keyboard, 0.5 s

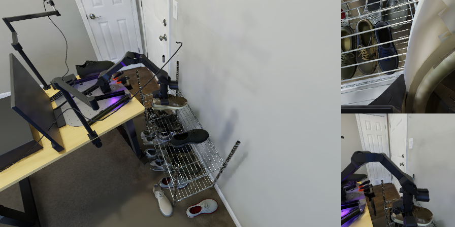R -53 909 895, -3 100 -6, -12 6 99, 7. Camera 818, 0 76 65, 100 0 0

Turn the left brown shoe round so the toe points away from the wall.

> d20 r47 w17 i2 j1 x7
